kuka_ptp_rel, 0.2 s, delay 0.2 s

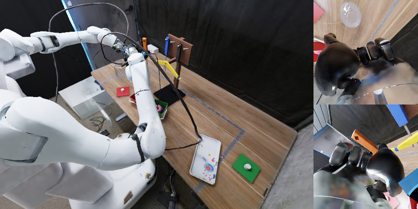R joints -17 -31 -48 -121 -141 39 -10, 583 145 346, 96 26 -10, 26 -96 2, 23, tips -22 -144 243, -21 -178 243, -5 -142 145, 21 -138 143, 37 -147 131. L joints 27 69 34 -92 28 -31 -30, 559 284 157, -3 -5 -100, 94 -33 -2, 82, tips -53 120 233, -55 216 231, -20 154 132, 0 155 130, 15 166 116. Camera 142 -497 750, 40 50 -76, 77 -64 -1

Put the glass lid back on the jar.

R: PTP_REL {A1 1.87, A2 2.18, A3 1.50, A4 4.10, A5 3.26, A6 1.99, A7 4.22}
R: GRIP(0.0)
L: PTP_REL {A1 2.59, A2 -1.43, A3 -1.97, A4 -0.09, A5 3.48, A6 2.23, A7 0.14}
L: GRIP(85.1)
